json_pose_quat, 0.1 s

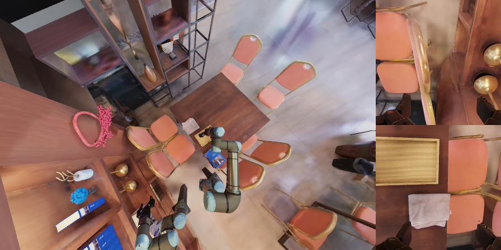R 547 -443 366, 28 14 -95, 2 99 15, 87. L 370 311 431, 49 0 -87, -1 100 -1, 87. Camera 488 -211 1445, 19 -14 -97, -59 -80 0
{"right": {"position": [0.547, -0.443, 0.366], "rotation": [0.141, 0.019, 0.987, 0.076], "gripper": 0.087}, "left": {"position": [0.370, 0.311, 0.431], "rotation": [0.252, -0.009, 0.968, -0.005], "gripper": 0.087}}

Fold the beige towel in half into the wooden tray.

{"right": {"position": [0.617, -0.483, 0.296], "rotation": [0.102, 0.026, 0.990, 0.094]}}
